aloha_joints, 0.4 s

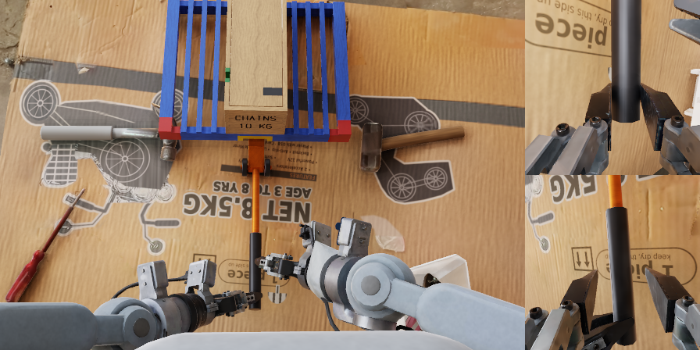R joints -53 47 -42 103 101 -8 30, 233 0 87, 20 52 -83, -12 -83 -55, 42. L joints 35 -41 77 -97 -112 -10 -6, 177 27 62, 20 -63 -75, 8 -75 65, 22. Camera 107 12 1219, 25 0 -97, -1 -100 0
[0.608, -0.711, 1.336, -1.702, -1.948, -0.181, -0.097, 0.22, -0.927, 0.816, -0.725, 1.792, 1.770, -0.142, 0.519, 0.41]

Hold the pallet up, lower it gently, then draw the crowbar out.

[0.612, -0.708, 1.341, -1.691, -1.951, -0.177, -0.108, 0.00, -0.926, 0.826, -0.732, 1.770, 1.755, -0.142, 0.492, 0.41]
